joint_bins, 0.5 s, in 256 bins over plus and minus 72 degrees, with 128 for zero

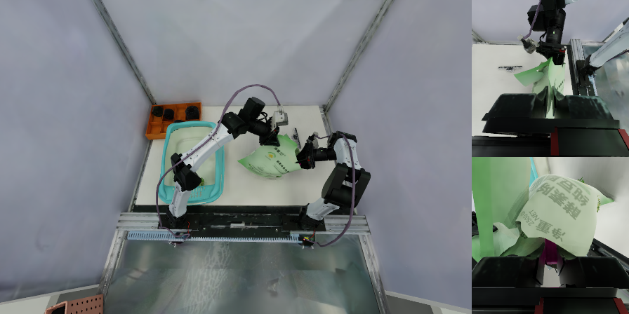R joints -21 92 70 -86 -60 -13, 232 -242 205, 17 87 -47, -23 -43 -87, 21. L joints -49 120 131 -47 42 21, 276 -161 310, -10 -89 -44, -99 7 9, 10. Camera -162 -7 970, 49 3 -87, 2 -100 -3

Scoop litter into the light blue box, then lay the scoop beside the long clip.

125 128 137 119 133 124 0 139 108 83 164 144 122 1
